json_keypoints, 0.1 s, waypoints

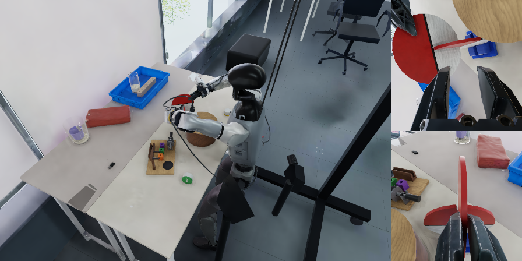R 324 -159 158, 71 59 -38, 64 -77 -2, 5. L 310 -29 151, 17 -78 -61, -14 59 -80, 25. Camera -102 813 966, 26 -66 -70, -93 -38 1
{"right": {"points": [238.4, -230.6, 203.2, 315.6, -149.8, 157.9, 331.5, -169.0, 157.5]}, "left": {"points": [289.5, 64.6, 223.7, 306.4, -15.5, 133.2, 312.8, -42.0, 169.0]}}

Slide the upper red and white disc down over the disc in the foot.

{"right": {"points": [237.9, -231.6, 188.6, 316.6, -152.7, 142.8, 329.3, -168.2, 142.6]}, "left": {"points": [291.0, 65.1, 224.1, 307.2, -14.8, 133.0, 313.6, -42.1, 170.0]}}
